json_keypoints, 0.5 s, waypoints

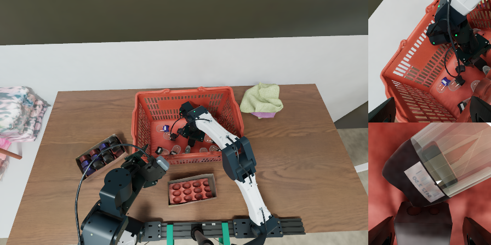R 415 -5 23, 0 2 -100, -32 -95 -2, 59. L 233 154 338, 84 -37 -40, -54 -61 -58, 66. Camera 46 59 916, 46 -2 -89, -3 -100 0
{"right": {"points": [415.5, -8.0, 142.8, 428.1, 32.4, 23.7, 402.6, -42.5, 21.9]}, "left": {"points": [132.3, 197.6, 385.9, 209.7, 127.6, 312.7, 256.4, 179.9, 362.5]}}

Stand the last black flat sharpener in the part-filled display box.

{"right": {"points": [418.6, -7.1, 142.5, 429.0, 24.4, 23.4, 409.9, -31.6, 21.7]}, "left": {"points": [132.4, 197.7, 385.9, 209.6, 127.5, 312.6, 256.5, 180.0, 362.6]}}
